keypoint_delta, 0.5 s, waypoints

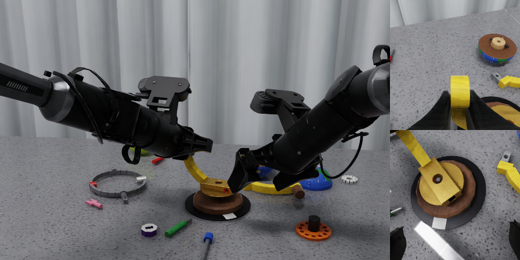R 103 324 697, -48 76 43, 82 20 54, 96. L -16 291 769, 38 49 79, 91 -2 -42, 12. Camera 391, 0 32 95, 100 0 0

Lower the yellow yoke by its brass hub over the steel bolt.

R500500500496499498504501502 L500513501487501505509500495
